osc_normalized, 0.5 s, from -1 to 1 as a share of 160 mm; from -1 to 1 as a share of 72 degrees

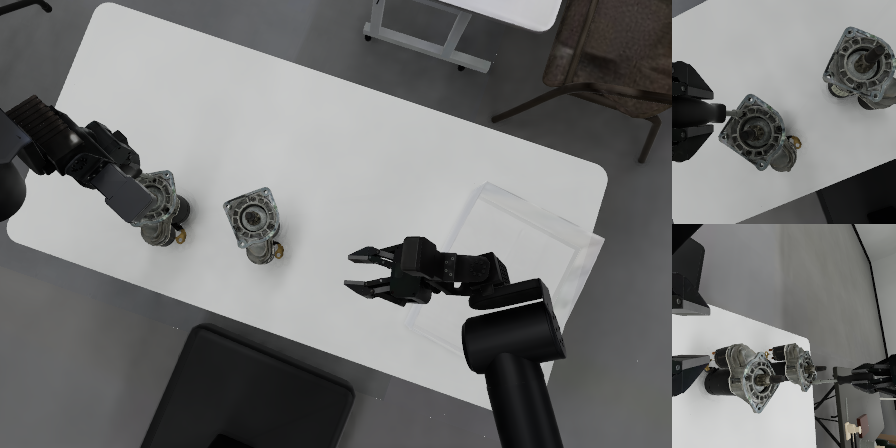R 452 -121 285, -26 82 -50, 96 21 -17, 34. L 472 287 306, 5 -1 -100, -93 37 -5, 23. Camera 430 -98 1156, 9 4 -99, 36 -93 0

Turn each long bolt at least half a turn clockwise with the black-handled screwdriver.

[0.000, 0.000, 0.000, 0.000, 0.000, 0.000, 0.34, 0.003, 0.001, -0.048, 0.003, 0.000, -0.293, 1.00]
